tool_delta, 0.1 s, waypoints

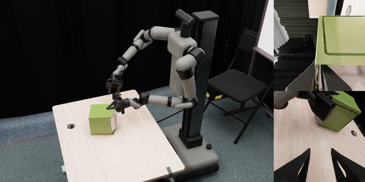R -154 1143 1636, -6 55 -83, -94 -31 -14, 48. L -169 1104 1425, -88 1 -48, 0 100 1, 7. Camera 1245, 0 56 83, 100 0 0

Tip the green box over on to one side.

R498503506494502507501 L501501503500496500493
